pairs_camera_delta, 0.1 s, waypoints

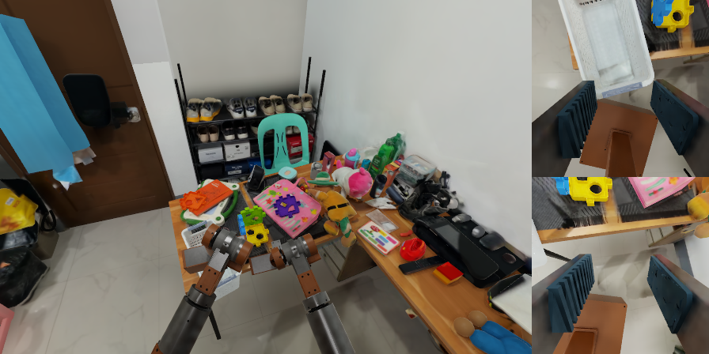R 47 265 809, 7 32 94, 97 -25 1, 43. L -135 255 748, -10 48 87, 96 -19 21, 44. Base. Camera 920, 1 -75 -66

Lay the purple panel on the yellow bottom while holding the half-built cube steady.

R: position x=-1 y=+0 z=-1 rotation rx=+0.0 ry=+0.2 rz=+0.2 grip=-1 | L: position x=+0 y=+0 z=+0 rotation rx=+0.0 ry=+0.3 rz=-0.3 grip=+1 | base forward=+19 left=-2 turn_left=+0.0
